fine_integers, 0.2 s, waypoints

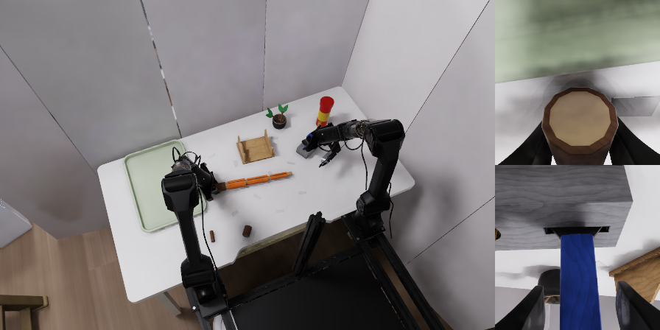R 384 -282 86, 55 27 -79, -44 90 0, 44. L 355 141 18, -8 -45 -89, 99 -17 -1, 34. Camera -333 279 1292, 49 -20 -85, -38 -92 -1
38432,-28164,8648,-5570,24222,1986,4372,35529,14055,1842,21370,17994,-5235,3401

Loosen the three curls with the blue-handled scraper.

38524,-28082,8700,-5529,24205,2017,1186,35420,13798,1854,21433,17913,-5238,2356
